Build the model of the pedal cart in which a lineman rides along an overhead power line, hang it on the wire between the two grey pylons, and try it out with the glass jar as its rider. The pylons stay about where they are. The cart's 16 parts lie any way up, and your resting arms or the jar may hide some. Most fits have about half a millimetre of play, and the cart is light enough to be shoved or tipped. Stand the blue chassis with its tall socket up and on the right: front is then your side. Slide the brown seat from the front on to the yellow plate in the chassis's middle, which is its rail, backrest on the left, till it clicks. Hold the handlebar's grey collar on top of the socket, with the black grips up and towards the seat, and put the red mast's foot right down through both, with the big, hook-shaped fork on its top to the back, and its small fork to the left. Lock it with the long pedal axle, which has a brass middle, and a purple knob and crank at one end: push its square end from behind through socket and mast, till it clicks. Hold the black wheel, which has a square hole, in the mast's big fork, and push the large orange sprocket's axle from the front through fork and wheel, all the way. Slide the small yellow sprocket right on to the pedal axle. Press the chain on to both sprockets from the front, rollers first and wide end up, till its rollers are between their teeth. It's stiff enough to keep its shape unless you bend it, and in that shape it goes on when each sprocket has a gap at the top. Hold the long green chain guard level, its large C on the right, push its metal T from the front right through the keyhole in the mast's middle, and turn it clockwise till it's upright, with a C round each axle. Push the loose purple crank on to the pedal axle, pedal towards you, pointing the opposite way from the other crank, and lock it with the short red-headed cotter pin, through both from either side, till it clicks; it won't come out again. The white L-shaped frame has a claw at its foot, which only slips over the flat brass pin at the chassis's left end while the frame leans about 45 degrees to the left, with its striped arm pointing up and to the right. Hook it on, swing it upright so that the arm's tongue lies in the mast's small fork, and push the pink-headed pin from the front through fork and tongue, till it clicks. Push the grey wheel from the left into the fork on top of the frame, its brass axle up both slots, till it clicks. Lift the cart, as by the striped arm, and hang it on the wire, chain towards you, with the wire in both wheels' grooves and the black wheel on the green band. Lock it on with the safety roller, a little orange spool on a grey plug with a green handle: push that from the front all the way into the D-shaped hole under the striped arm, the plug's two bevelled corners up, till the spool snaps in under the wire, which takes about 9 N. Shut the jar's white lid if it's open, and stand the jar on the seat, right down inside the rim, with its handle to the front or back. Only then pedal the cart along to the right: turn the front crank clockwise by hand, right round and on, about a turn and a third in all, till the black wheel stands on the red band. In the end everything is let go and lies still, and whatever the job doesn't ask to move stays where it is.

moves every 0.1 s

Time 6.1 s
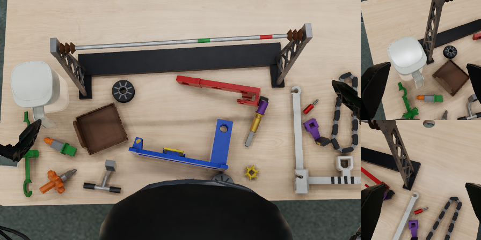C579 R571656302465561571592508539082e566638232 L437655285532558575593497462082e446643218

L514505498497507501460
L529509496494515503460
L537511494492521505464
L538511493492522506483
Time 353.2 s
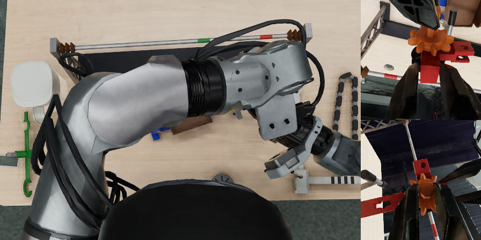C579 R526656290413483546523403508013e573629241 L524651299492596525405500469020e485593272

R499498502500501501486 L499502499
R499498502500501501488 L499502499
R500498502500500501488 L499502499
R500498501501500500488 L499503498
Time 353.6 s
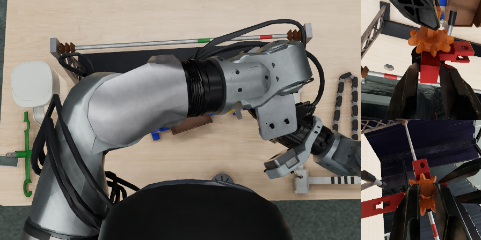C579 R526656290413483546523403508013e573629241 L524651299492596525405500469020e485593272

R500499501 L499503498
R499499502 L499502499
L499502499
L499502499
L499502499
L499502499
L499502499
L499502498
R499499501502500496490 L499502498
R499499502503500491490 L500502498
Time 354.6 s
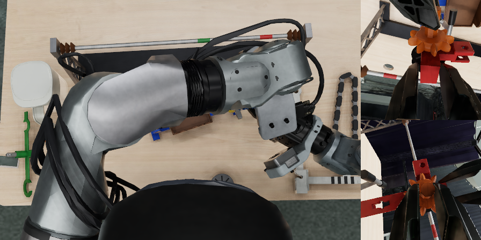C579 R526656290412485545520402507013e573629241 L524651299492596525405500469020e485593272

R499499502504500488490 L500502499
R499499502504500488490 L500502499
R500499502504500490490 L500502497
R500499502503500492490 L500502497
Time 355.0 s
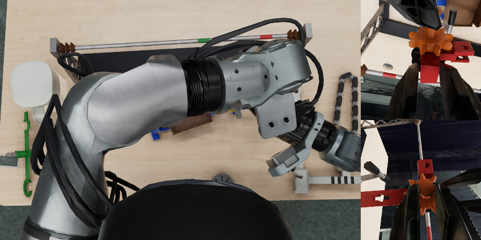C579 R525656290410495544506400503013e576626239 L523651299492596525405500468020e485593272

R500499502503500495490 L501502497
R500499501502500496490 L501502498
L501502497
L501502496
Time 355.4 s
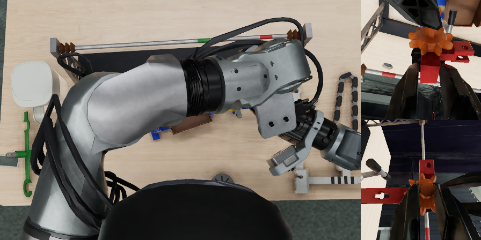C579 R525656291410499543502400501013e577626239 L523651299492596526405500468020e485593272

L501502496
L501502497
L501502497
L501502497
L501502497
L501502497
L501502497
L501502497
L501502497
R499498500 L501502497
R499498500500500500519 L501502497
R500498500500500501519 L501502497
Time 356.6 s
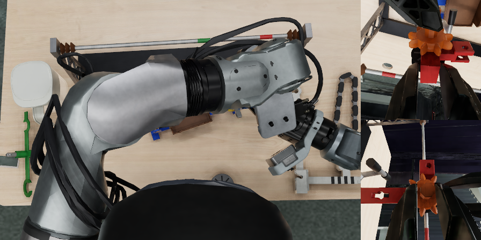C579 R525656291410499543501400500023e577626239 L523651299491596526405500468020e485593272

R500499500499500501514 L501502497
L501502497
L501502497
L501502497
L501502497
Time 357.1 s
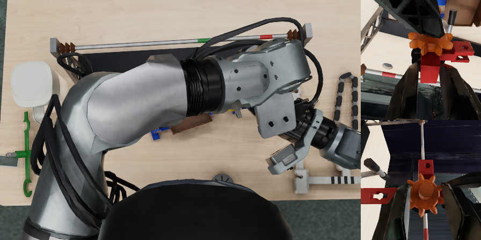C579 R525656291410499543502400500030e577626239 L523651299491596526405500468020e485593272

R502500499 L501502496
R503500499 L501502496
R507500497 L501502497
R510500495 L501502497
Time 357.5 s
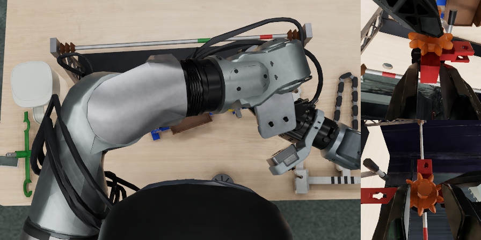C579 R526655291410498543503400501030e577625239 L523651299492596526405500468020e485593272

R516501493 L501502497
R519502490 L501502497
R518503490 L501502497
R515503491 L501502497
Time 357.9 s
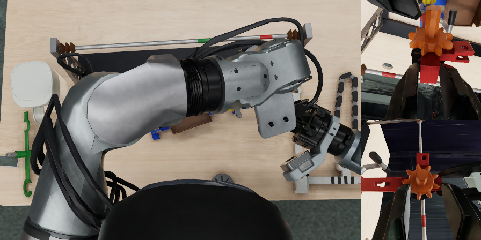C579 R531655288410497544503400500030e579623237 L523651299492596526405500468020e485593272

R515503488501498497487 L501502497
R517505483502496494487 L501502497
R516511478505495489493 L501502496
R513516476507494486500 L501502496
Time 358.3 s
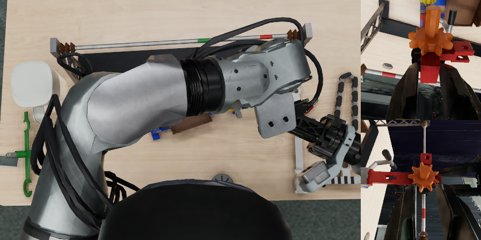C579 R537657283409503541495400497018e581621235 L523651299492596526405500468020e485593272

R503524482509496484500 L501502497
R495529488511499483500 L501502497
R488535497510502483500 L501502497
R485537503509503484500 L501502497
